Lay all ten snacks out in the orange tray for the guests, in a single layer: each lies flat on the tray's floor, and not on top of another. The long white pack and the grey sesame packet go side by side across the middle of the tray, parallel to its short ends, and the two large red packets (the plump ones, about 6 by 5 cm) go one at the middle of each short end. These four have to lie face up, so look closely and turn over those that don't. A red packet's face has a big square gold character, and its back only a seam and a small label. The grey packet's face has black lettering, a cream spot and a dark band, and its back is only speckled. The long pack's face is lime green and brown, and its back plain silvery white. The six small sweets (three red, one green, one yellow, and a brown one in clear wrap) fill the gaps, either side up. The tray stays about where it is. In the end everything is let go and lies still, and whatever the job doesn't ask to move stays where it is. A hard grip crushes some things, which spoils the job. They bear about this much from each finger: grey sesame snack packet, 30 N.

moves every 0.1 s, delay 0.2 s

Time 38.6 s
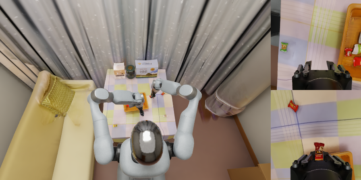C558 R533830433485598509492508401021e588703365 L516833377518598496477508597046e436700362

R447527517502493501490 L508524424504506502500
R470539508501496501490 L508518438503506501500
R487543503 L506513451501504501500
R499540502e497538502 L504506477e504516503
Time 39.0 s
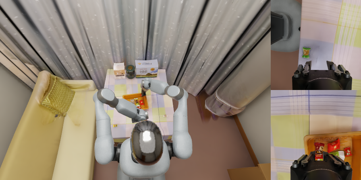C558 R512838439483598511504511401021e574715370 L520842350515599502485501599046e444703364

R498534500e499535500 L501502489e496511502
R496523499
R498516500
R497507501500499500514
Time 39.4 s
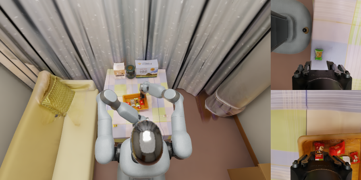C558 R513851439484598511504511401021e571725371 L521843344514599502486500599046e446708365

R497503500500499500509
R497500501500500500506e502505499
R498501500e503505499
R497501499
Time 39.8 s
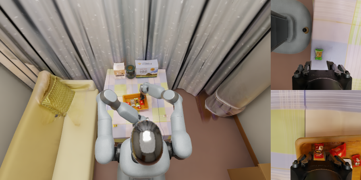C558 R513854440484598510504511401029e570728371 L521843344515599502486500599046e446708365

hold
hold
hold
hold
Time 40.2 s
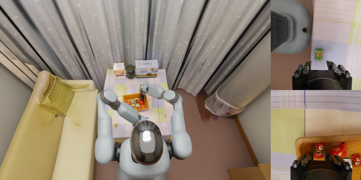C558 R512854440484598510504511401029e571729371 L521843344515599502486500599046e446708365

hold
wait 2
R501484500 L500511500500501500500
R501468500 L499523501500502500500
R505446504501498500518 L497527500500502500500
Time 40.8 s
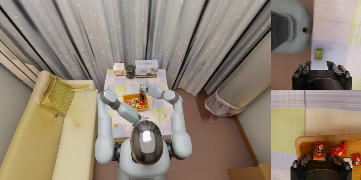C558 R513853439484598510504510401029e572726370 L522845344515599502487500599046e447710366

R510436503501496499518 L498525501e498525502
R535453508501490495513e522470495 L499519500500501500500e496522501
R557475512500484491500e521484495 L498513501
R569497512499483490500 L499506502500500500460
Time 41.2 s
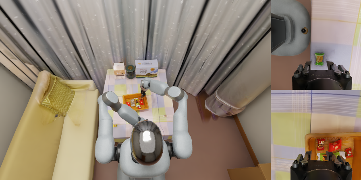C558 R517834440486598510510511401044e577716370 L521853344515599502490500600046e447716367

R570503516500482490500 L499503501500500500460
R570514514500483490500 L500501501500500500472
R569520514500484490500 L500501501500500500488
R566525511499484490500 L500500501500500500488e496504500
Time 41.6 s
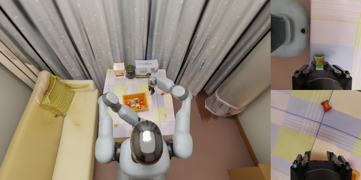C558 R546833447499600508541507409047e583714369 L521856344515599502491499600020e447719367

R564525511499485491500 L500500501500500500488e496505500
R550520510500489493500 L500487500
R538515507500492495500 L500473500
R518507504500496497500 L501467501
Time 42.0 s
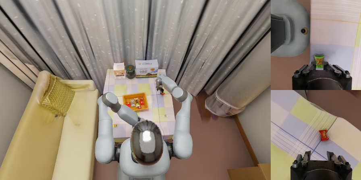C558 R568841450508599507559501419047e584719369 L521855344515599502490500600020e446719366

R507502501e491497502 L500470500
Re491494502 L500483499
R501498501 L501494499e501493499
Le503497500
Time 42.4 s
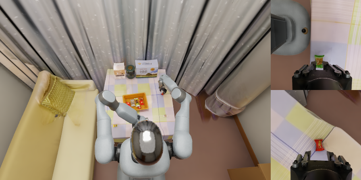C558 R575845452512599508563499422047e583722369 L521844344515599502490499600020e443711366

hold
hold
hold
hold
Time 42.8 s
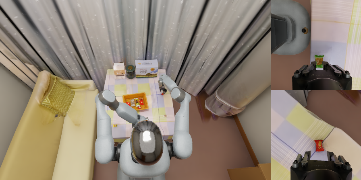C558 R575844452512599508563499422047e582721369 L521844344515599502490499600020e444710365

hold
R502500501500493501500 L492495514499500500490
R504502502500486501500 L483490527498499500490
R510510502500486499500 L473484550499497500490
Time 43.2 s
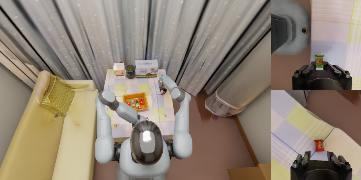C558 R574844452511599508566499425047e582721369 L520843344515599500492501600020e441707364

R510517502500487499500e491510502 L467480558498498500490e476460485
R508524501499493499500e486518503 L464478566498497500490e483457484
R508525502 L464478568499497500490
R504521503 L462484568499497500490
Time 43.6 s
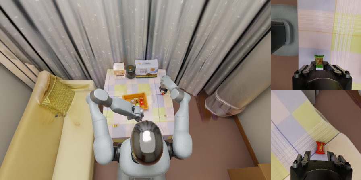C558 R577850453509599510578499438047e581725369 L508835364516599496490506599020e431697360

R503515502 L462488568498497500490
R502507502501500500460 L461493570498497500490e501495499
R501502501501500500460 L462497572499497500490e505503503
R502501499500500500470e494498501 L465510565499497501490
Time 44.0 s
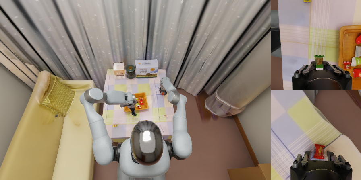C558 R578856454509599510578499438036e577731370 L492830388517598491488511599020e428692357

R502501499499500500487e494499501 L469522557499497501490
R503501499499499499487 L481536534
R501501500500500499487 L491543519e501539510
R502487500 L499540504e499536507
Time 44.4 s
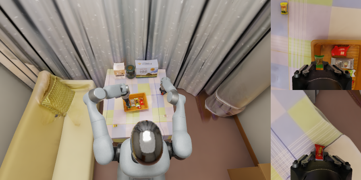C558 R578856454509599510579499438020e577730370 L480838409516598490485513598020e430700360

R501473499 L500532502
R501466502 L500521504
R501469501 L501515503
R501484499 L501507503501500500514
